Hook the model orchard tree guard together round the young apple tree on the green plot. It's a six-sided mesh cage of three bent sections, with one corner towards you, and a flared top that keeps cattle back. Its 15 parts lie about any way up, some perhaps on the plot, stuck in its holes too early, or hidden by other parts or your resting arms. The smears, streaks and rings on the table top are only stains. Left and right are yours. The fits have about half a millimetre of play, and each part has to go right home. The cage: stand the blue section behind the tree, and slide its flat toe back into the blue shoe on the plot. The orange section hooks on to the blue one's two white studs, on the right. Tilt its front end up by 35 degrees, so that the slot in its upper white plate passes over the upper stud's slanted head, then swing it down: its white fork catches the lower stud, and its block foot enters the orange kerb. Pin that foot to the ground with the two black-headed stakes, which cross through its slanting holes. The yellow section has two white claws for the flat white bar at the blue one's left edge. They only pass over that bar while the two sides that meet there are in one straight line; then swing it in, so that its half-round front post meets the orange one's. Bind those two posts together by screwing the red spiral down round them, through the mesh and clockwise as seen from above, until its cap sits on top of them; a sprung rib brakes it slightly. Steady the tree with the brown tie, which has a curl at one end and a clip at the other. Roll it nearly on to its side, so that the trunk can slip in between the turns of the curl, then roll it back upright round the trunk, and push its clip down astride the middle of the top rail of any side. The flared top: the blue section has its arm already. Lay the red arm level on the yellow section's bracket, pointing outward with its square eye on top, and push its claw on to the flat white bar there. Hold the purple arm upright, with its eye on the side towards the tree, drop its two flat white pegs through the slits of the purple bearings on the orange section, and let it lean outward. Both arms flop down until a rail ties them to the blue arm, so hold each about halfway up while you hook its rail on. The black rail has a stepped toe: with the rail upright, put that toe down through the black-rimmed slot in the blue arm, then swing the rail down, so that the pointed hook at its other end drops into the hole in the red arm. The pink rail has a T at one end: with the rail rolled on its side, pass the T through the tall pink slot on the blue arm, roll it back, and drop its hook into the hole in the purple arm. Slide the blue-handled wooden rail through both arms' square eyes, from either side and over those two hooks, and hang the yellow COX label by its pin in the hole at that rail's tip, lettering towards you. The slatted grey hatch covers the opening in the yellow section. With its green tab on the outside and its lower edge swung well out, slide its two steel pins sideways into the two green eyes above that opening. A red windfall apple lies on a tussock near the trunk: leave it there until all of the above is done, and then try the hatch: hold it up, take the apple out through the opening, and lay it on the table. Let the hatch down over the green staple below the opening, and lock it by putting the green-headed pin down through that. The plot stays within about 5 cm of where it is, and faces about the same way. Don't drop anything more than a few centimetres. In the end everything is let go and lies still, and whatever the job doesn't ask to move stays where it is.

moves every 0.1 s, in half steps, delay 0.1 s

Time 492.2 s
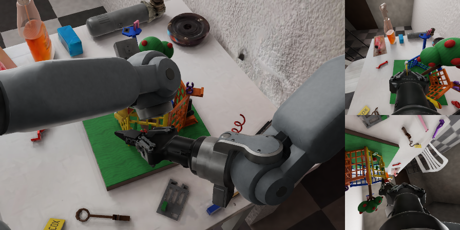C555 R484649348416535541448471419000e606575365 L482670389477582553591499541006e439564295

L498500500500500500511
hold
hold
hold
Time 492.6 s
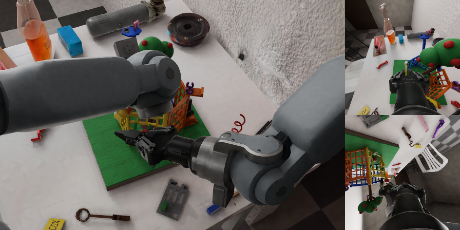C555 R484649348416535541448471419000e611576364 L481669389477582553591499541017e438564295

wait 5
R529496503491496506535 L502488491
R558492507482490513535 L507478484
R574494515480492512528e670534462 L511470482
R574494515480492512509e673544446 L513470481e485500484
R574490513477492517500 L511468482e483506483
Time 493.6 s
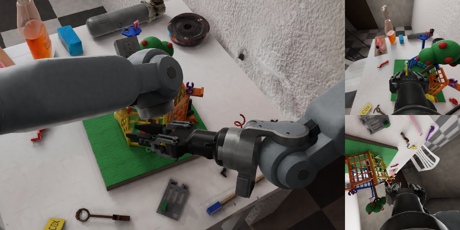C555 R495647348410532529459457420034e633578358 L482665386476582553591500541017e437562293

R570494516480494514500 L513474481
R572496515480494514500e612516424 L510486488
R572492517481494516500e609518417 L505494495
R571494521480498514500 L502496498
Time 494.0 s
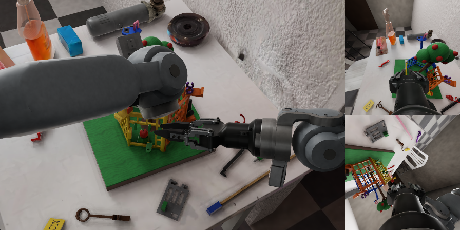C555 R509645350405525518470441425034e657581344 L484662384477582553591499541017e435563291

R570494517480496514500 L502496498e493516495
R572494515481496516500 L502496498e491518496
R571498519480498514500 L504502497
R570500516480498514500
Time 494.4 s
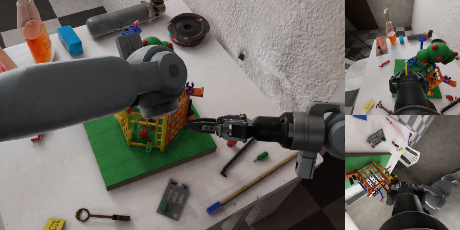C555 R523643352402516511481428434034e671581331 L484662383477582553591499541017e434565291

R572496517479496516500
R568500516480498514500
R568500518477500517500
R570498514471498522500 Le495512497
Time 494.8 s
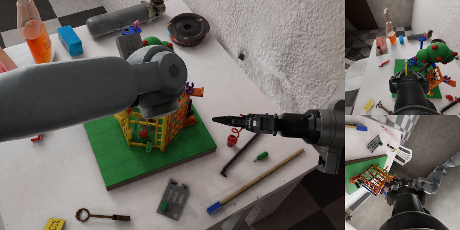C555 R538640354400502505495415448034e676582323 L484661384477582553591499541017e434566291

R558504518469498522500 Le495514497
R541506515469500522500
R526508509469500522500e491522516
R521510506467502520500e489524516
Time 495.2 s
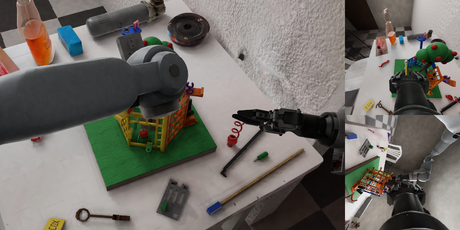C555 R545640356401488505509407466034e676583323 L484662383477582553591499541017e434567291

R518504509468504522500
R517504503468502522500
R517508503467504520500
R517508505467506518500
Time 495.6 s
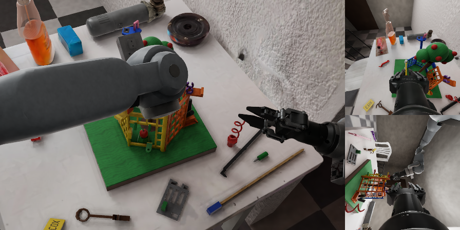C555 R549639358404474513524404487034e673587327 L484662383477582553591499541017e434567291

R517506503467508518500
R517504505467508520500
R517504503465508519500
R517506503464510517500e506522487
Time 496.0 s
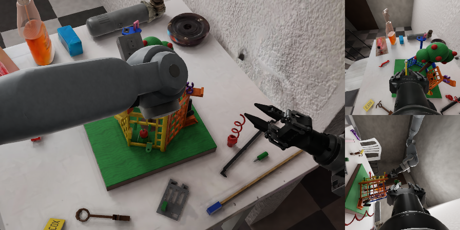C555 R553640361410465528539408511034e672591328 L484662383477582553591499541017e434567291

R516502501466512516500e510520480
R519498505466514516500
R519502503464512517500
R520508500464512515500
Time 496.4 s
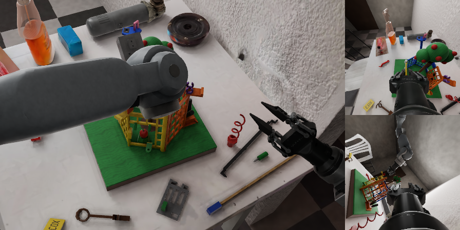C555 R557640362417464543549417526034e672594327 L484662383477582553591499541017e434567291

R520524496464514513500
R521532494464514513500
R521540490463512511500e507522482
R523542492463514509500e512520475
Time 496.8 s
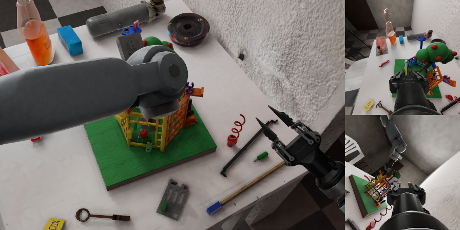C555 R561646362425471559559430541034e673596325 L484662383477582553591499541017e434567291

R526542495463516509500
R523542492463514509500
R523542492465514509500
R525544491463514507500
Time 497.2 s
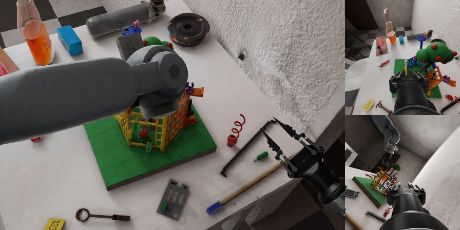C555 R567655362434484573568446550034e674598322 L484662383477582553591499541017e434567291

R525544491463514507500e514500477
R524544489463514507500e516498475
R527546493463514507500
R525546493465512507500
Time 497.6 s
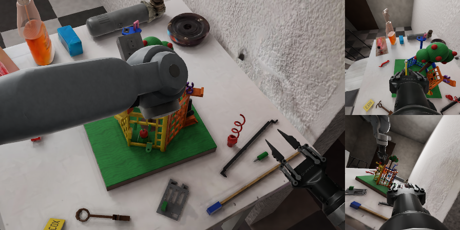C555 R573667361443505582576466555034e676599319 L484662383477582553591499541017e434567291

R514550501464514505500
R503556504462514505500
R480552512467512506500
R469554522471514505500e485536509
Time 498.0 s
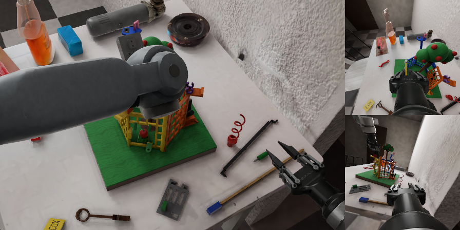C555 R574680363452526584583482553034e675600320 L484662383477582553591499541017e434567291

R471534518481508506500e489532504
R472538515481508506500
R475552519478512502500
R468542522480510504500
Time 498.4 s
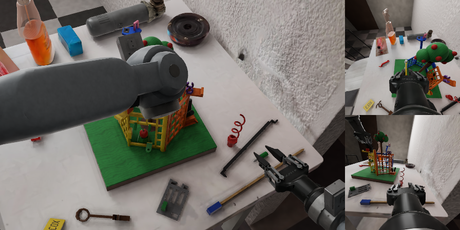C555 R569690366457538582587493548034e671606322 L484662383477582553591499541017e434567291

R475534519484508503500
R481528516490508502500
R482522512492506501500
R488518510492506501500e492520499
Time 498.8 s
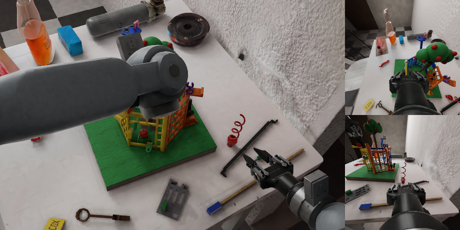C555 R565695368461544581590498544034e668611325 L484662383477582553591499541017e434567291

R490514512494504501500e495514497
R493514505
R494512503496502499500
R494512503494504499500
